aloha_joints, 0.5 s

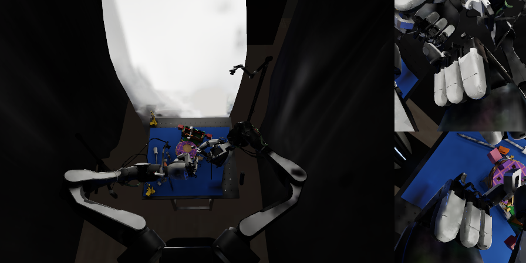R joints -2 -64 74 27 -86 67, 395 -46 180, 54 75 -38, 52 5 85, 9, tips 47 91 64, 49 56 69, 27 75 4, 40 74 -11, 54 71 -26. L joints 36 -51 43 54 -56 98, 346 -2 200, 44 -53 -72, -46 -82 33, 32, tips 29 -105 72, 29 -48 75, 13 -73 13, 26 -76 -3, 41 -77 -15. Camera -139 -24 1206, 53 0 -85, 0 -100 0
[0.632, -0.899, 0.749, 0.934, -0.974, 1.713, 0.34, 0.029, -0.105, 0.072, 0.029, -0.048, 0.075, 0.013, -0.073, 0.013, 0.026, -0.076, -0.003, 0.041, -0.077, -0.015, -0.030, -1.124, 1.292, 0.469, -1.508, 1.176, 0.09, 0.047, 0.091, 0.064, 0.049, 0.056, 0.069, 0.027, 0.075, 0.004, 0.040, 0.074, -0.011, 0.054, 0.071, -0.026]

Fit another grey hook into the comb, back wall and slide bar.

[0.618, -0.945, 0.780, 0.946, -0.971, 1.711, 0.32, 0.029, -0.104, 0.072, 0.029, -0.049, 0.074, 0.013, -0.073, 0.013, 0.026, -0.076, -0.003, 0.041, -0.077, -0.015, -0.128, -1.114, 1.319, 0.649, -1.467, 1.133, 0.00, 0.047, 0.091, 0.064, 0.049, 0.056, 0.069, 0.027, 0.075, 0.004, 0.040, 0.074, -0.011, 0.054, 0.071, -0.026]
